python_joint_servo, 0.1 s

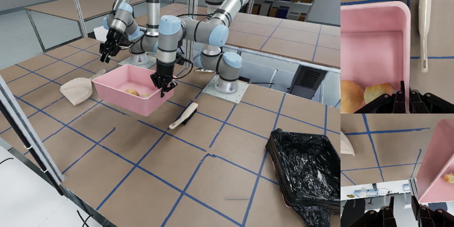R joints 100 -99 132 -175 -93 -169, 506 -164 286, 77 9 -64, -1 99 12, 34. L joints -89 -96 -98 -71 85 -179, 549 224 238, 6 -10 -99, 2 100 -9, 5. Camera 1158 643 763, -64 -40 -65, -53 85 0
right.servo_j([1.742, -1.724, 2.309, -3.051, -1.621, -2.956])
right.gripper.move(0.034)
left.servo_j([-1.558, -1.684, -1.710, -1.237, 1.484, -3.121])
left.gripper.move(0.005)

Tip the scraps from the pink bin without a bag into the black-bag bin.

right.gripper.move(0.035)
left.servo_j([-1.400, -1.711, -1.617, -1.222, 1.531, -2.923])
left.gripper.move(0.000)
